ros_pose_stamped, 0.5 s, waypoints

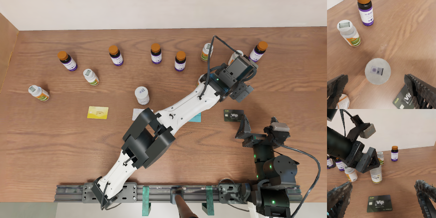R 237 -267 173, 99 -8 -14, -9 -99 -8, 94. L 404 -225 128, 46 -53 -72, -76 -65 0, 83. Camera 63 39 788, 33 2 -94, 0 -100 -2
right_pose: {position: {x: 0.2372, y: -0.2675, z: 0.1725}, orientation: {x: 0.752, y: -0.060, z: 0.657, w: 0.002}}
right_gripper: {position: 0.0942}
left_pose: {position: {x: 0.4039, y: -0.2252, z: 0.1278}, orientation: {x: 0.840, y: -0.389, z: 0.343, w: 0.157}}
left_gripper: {position: 0.0826}

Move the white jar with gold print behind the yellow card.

right_pose: {position: {x: 0.2372, y: -0.2675, z: 0.1728}, orientation: {x: 0.751, y: -0.060, z: 0.657, w: 0.002}}
left_pose: {position: {x: 0.4162, y: -0.2440, z: 0.0751}, orientation: {x: 0.840, y: -0.392, z: 0.342, w: 0.155}}
left_gripper: {position: 0.0830}
